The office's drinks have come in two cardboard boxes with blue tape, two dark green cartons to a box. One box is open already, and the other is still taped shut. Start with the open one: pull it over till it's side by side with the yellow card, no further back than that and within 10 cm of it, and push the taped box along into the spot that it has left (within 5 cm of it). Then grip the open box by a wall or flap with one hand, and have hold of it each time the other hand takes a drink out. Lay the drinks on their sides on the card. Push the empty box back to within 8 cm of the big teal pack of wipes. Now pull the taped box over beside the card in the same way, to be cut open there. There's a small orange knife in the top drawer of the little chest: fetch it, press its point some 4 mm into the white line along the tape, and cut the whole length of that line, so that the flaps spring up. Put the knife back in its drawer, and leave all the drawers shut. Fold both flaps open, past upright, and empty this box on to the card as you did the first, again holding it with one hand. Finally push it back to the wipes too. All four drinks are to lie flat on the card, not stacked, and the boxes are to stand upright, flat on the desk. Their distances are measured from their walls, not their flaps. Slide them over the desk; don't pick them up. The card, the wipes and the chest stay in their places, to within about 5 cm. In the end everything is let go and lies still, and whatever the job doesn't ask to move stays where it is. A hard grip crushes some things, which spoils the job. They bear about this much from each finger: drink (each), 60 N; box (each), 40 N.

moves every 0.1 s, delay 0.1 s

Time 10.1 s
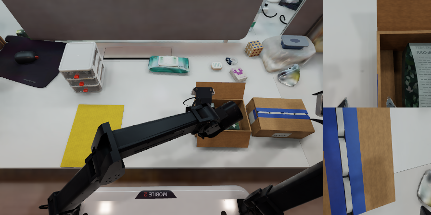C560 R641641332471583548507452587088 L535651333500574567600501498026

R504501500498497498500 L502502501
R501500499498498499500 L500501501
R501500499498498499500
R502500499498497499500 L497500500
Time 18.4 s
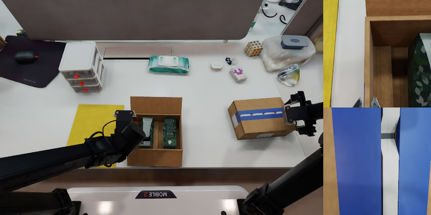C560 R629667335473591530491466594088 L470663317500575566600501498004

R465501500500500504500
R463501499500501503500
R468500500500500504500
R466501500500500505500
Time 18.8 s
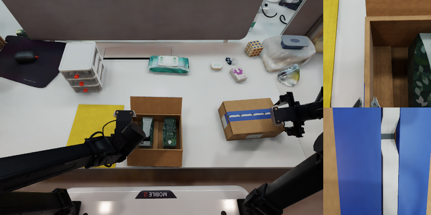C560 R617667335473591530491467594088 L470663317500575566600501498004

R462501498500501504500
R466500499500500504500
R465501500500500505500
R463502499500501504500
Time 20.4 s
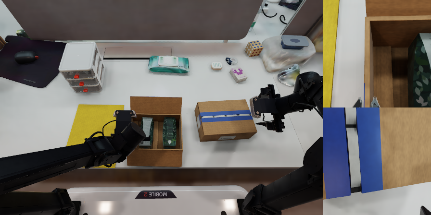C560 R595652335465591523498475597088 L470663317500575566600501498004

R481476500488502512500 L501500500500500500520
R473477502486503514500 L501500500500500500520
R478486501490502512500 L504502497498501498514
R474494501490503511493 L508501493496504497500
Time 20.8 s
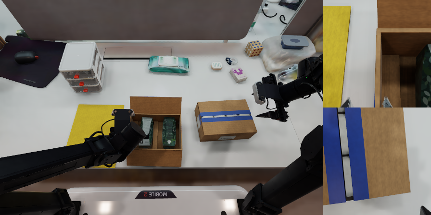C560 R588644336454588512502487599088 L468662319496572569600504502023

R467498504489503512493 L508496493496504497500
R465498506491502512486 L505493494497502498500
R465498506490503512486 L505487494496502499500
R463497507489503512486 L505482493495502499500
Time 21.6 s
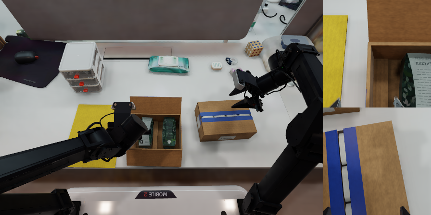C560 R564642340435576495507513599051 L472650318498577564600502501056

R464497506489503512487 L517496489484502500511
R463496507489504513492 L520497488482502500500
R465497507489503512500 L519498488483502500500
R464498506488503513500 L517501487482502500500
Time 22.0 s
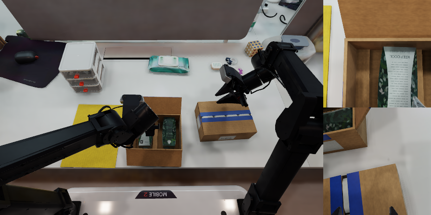C560 R551641342426566488507525596038 L479647318499586551600502499067

R462500506487503513500 L518502488480502500500
R470500504489503511500 L515503489483502500500
R472503503488503510500 L509504489486501500500
R473506503487503510500 L506505490489501500500
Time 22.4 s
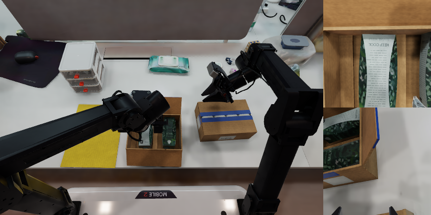C560 R539642343418555482506539592038 L485647316499593536600502498067

R476507502488502509500 L505504491491501499500
R479505502490502508500 L504503492493501499500
R483503502491502507500 L502502493495501499500
R484504502492502507500 L502503493496501499500
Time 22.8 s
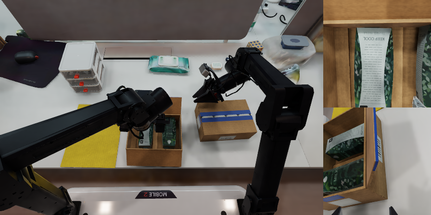C560 R532645343414546476504552585038 L486647316499595531600502498067

R486503501493502506500 L502503493496501499500
R489502502494502505500 L502503493496501499500
R492502502495501504500 L501502494497501500500
R492502502496501504500 L500501496
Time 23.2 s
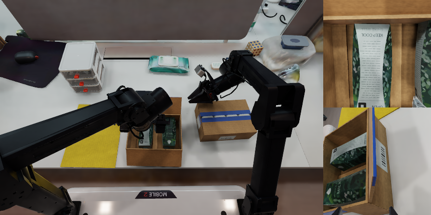C560 R528647343413541474502557582038 L486647315499596529600501498067

R491501501495501504500 L500501498
R490502501495502505500
R491502501495502504500
R495501502497501503500
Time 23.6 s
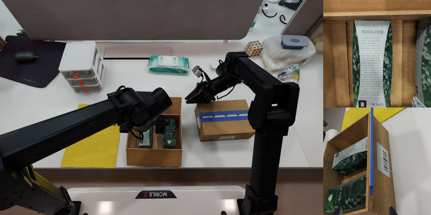C560 R525647343411538473502561579038 L486648315499596528600501498067

R497501501498501503500
R498500501498501503500
R498499501
R498499501
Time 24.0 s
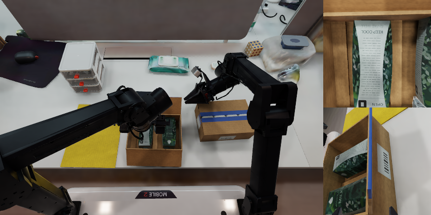C560 R525648343411537473502562578038 L486648315499596528600501498067

R499499501
hold
hold
hold
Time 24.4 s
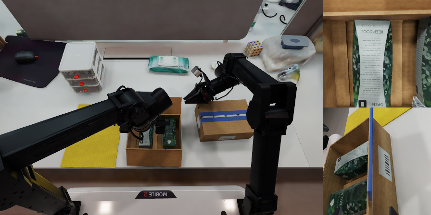C560 R524648343410535473501563578038 L486648315499596528600501498067

hold
L500508503
L501515506
L502527507
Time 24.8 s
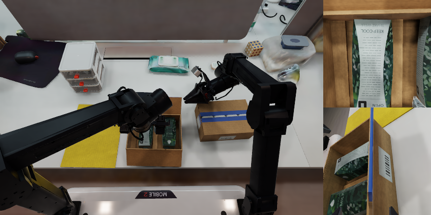C560 R524647343410535473501563578038 L486651315499596528600502498067

L502533508501501499500
L503527506
R491503499 L504521506
R485506498498500500500 L503519504
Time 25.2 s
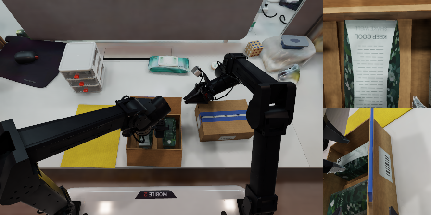C560 R524648343410534473501563578038 L486662316499596528600502497067

R483506498 L501519503
R486502498 L502514503
R490501499500501500491 L502509503
R491501499500500500491 L502505502
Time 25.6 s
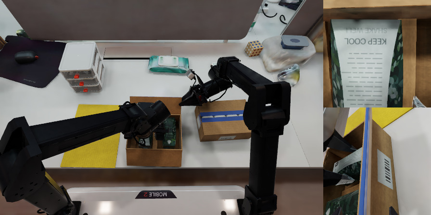C560 R518651342410534472501565576034 L486668316499596528600502497067

R491501498500500500491 L501504502
R491501498500500500495 L501503502
R492500499 L501503502
R492499499 L501503502
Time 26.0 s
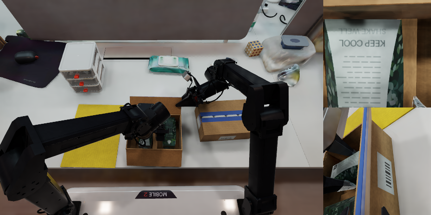C560 R515652341411534471501566576026 L486669316499596528600502497067

R493499498 L500503501
R496499499501501500491 L500502501500500500491
R498498500501501500491 L500501502500500499491
R499497501501500500485 L500500502500500499482
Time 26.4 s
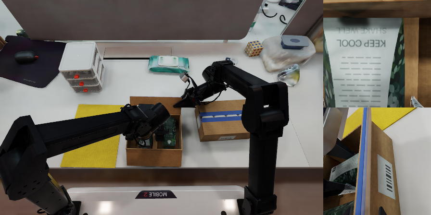C560 R514653341410534472501565576018 L486670316499596528600502497059

R499497501501500500487 L501499502501500499482
R499497500501500500490 L502499501501501500482
L501499502501500499482
L501499502501500499482
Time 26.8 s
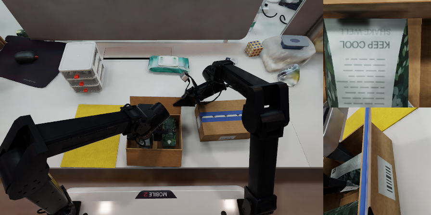C560 R514652341410534472501565576004 L486670316499596527600502497049

L502499501501500499491
L502499501501500500491
L501499502501500500491
L501499502
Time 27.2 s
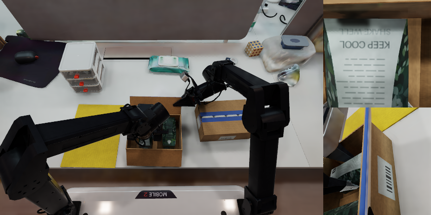C560 R514652341410535472501565576004 L486670316499596528600502497049

L501499501
hold
hold
L499484500
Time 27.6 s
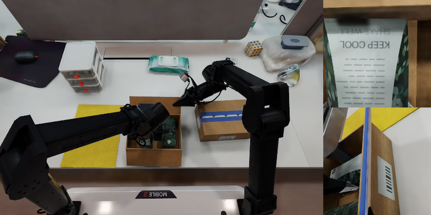C560 R514652341410535472501564577004 L486670317500596528600501497049

L499468500
L498457500
L497455500
L496458499
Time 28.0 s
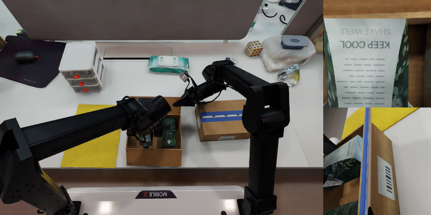C560 R514652341410535472501564577004 L487657317500596528600501496049

L496459499
L495473498
L495489498
L496498498
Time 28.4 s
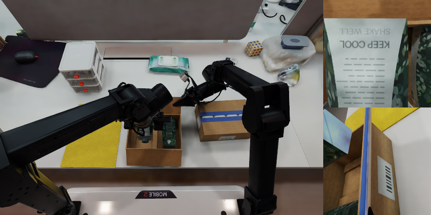C560 R514652341410535472501564577004 L487647317500596528600501496049

L498498500
L498498500
L498498500
L498498501
L499498501
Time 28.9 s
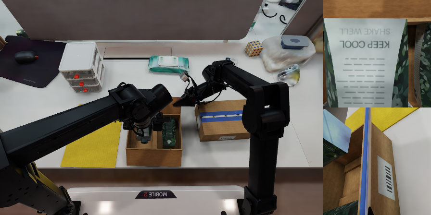C560 R514652341410535472501565576004 L486647317499596528600502496049

hold
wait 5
L492500501
L484499502
L473500503
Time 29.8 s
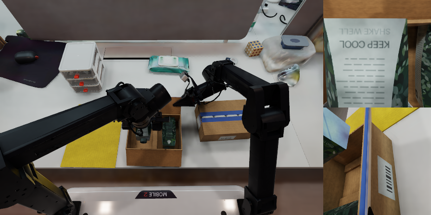C560 R514652341411535472501565576004 L483646317499596529600502497049

L467501503499500500490
L471502502
L472502503
L470502504
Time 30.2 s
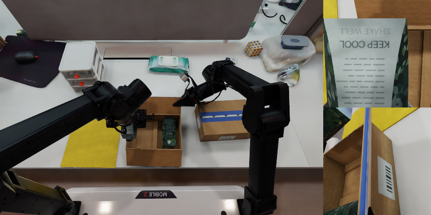C560 R514652341411535472501565576004 L471646318498596529600502499049

L470502504499501499490
L471503508
L471504511
L474504512
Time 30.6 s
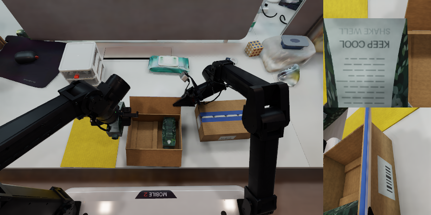C560 R514652341411535472501565576004 L457645321498596528600502501049

L474504513
L473505515499503498490
L474504515
L475504515500503499490
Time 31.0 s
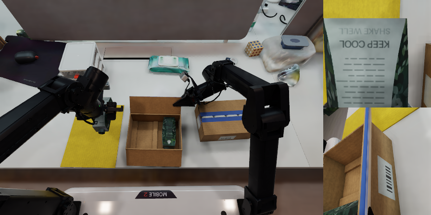C560 R514652341411535472501565576004 L445646326498596528600502501049

L474504516500503498490
L475505516
L476507517500503498490
L476508519500503498490
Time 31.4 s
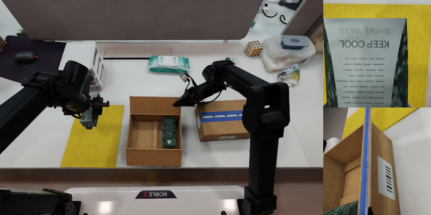C560 R514652341411535472501565576004 L433647331498596527600502501049

L478508518500503498490
L480515516501503498490
L482523515501503497490
L487522513501503498490
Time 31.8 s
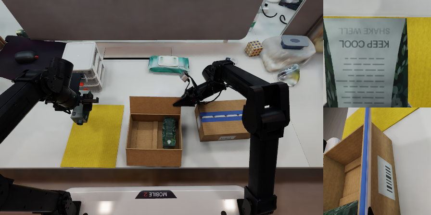C560 R514652341411535472501565576004 L423652336498596527600502501049

L494528509500503498490
L499534507501502497490
L501528505500502497490
L502523504501502498490
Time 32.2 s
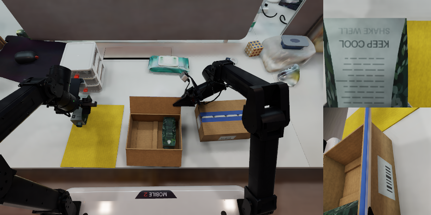C560 R514652341411535472501565576004 L419663337498597525600502500049

L504524505502502497490
L504522503501501497490
L504514503
L504506504502501498490
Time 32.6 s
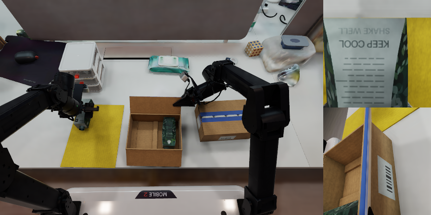C560 R514652341411535472501565576004 L419669338498596527600502500049

L505504502
L505504500500501498515
L504503501500501497515
L504503501500501497510
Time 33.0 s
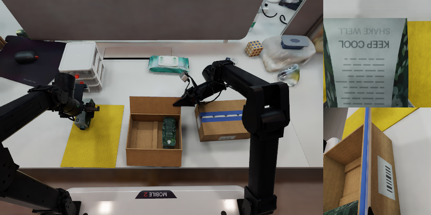C560 R514652341411535472501565576004 L420669339498596528600502499061

L503503500
L503504499
L502504499
L501503499
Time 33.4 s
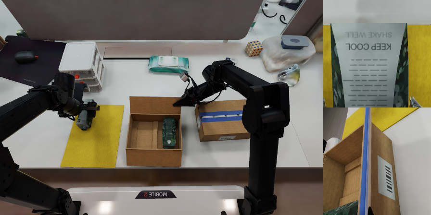C560 R514652341411535472501565576004 L420669339500596528600500499062

L501494498
L500486498
L500471499
L500459499
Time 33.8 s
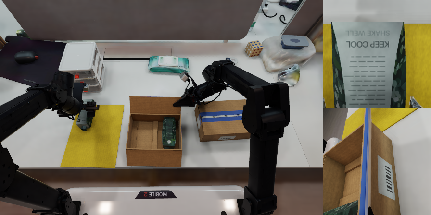C560 R514652341411535472501565576004 L420665339500596528600500499062

L507459494
L514465488
L523478483498500500505
L529487480498500501505
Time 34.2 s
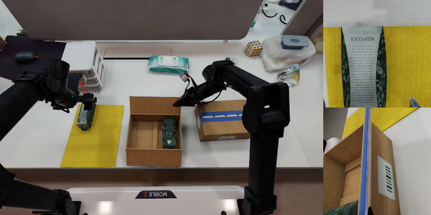C560 R514652341411535472501565576004 L426651337501596529600499497064

L527492481
L527495481
L528495481
L529495481
